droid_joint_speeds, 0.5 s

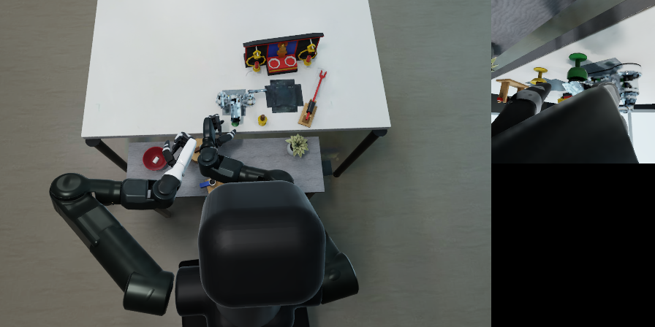R joints -61 6 65 34 -107 -9 68, 538 19 67, 55 -55 -63, 68 74 -5, 47, tips -29 49 208, -22 111 202, -28 70 135, -50 80 129, -71 91 124. L joints -68 54 -90 -41 97 -6 -65, 448 191 183, 82 31 -49, 29 -95 -11, 34, tips 11 56 214, 6 110 210, 19 64 148, 41 72 143, 64 83 142. Camera 33 -11 1188, 30 -2 -95, -6 -100 0

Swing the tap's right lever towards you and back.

[0.03, -0.23, -0.39, -0.39, 0.20, 0.21, 0.05, 0.54, 0.000, 0.000, 0.000, 0.000, 0.000, 0.000, 0.000, 0.000, 0.000, 0.000, 0.000, 0.000, 0.000, 0.000, 0.000, 0.00, 0.00, 0.00, 0.00, 0.00, 0.00, 0.00, 0.61, 0.000, 0.000, 0.000, 0.000, 0.000, 0.000, 0.000, 0.000, 0.000, 0.000, 0.000, 0.000, 0.000, 0.000, 0.000]
